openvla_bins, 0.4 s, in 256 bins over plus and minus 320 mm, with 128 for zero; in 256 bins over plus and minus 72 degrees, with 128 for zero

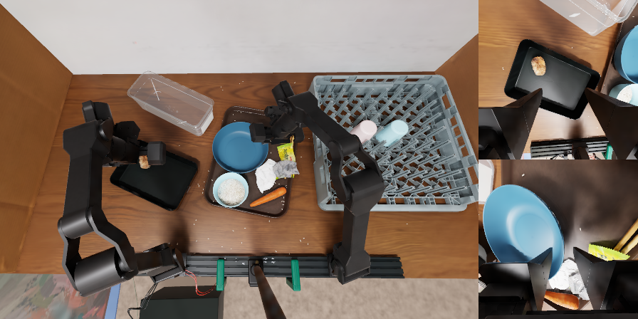R 104 -62 805, -31 35 88, 94 -2 34, 34. L -288 -2 686, 9 15 98, 100 -4 -8, 69. Camera 798, -2 -35 -94

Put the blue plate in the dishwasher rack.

126 131 135 128 128 128 93 128 128 128 128 128 128 205
